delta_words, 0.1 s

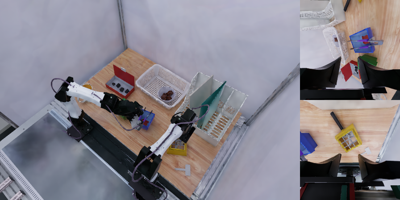R 172 1072 448, 21 94 26, 77 0 -63, 59. L -69 1036 600, 66 72 21, -59 67 -45, 54. Camera 1235, 0 84 55, 100 0 0

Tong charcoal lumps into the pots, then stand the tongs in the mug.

R right 0 open 1 L right 12 down 5 near 7 tipaway 3 cw 14 tipleft 9 open 1
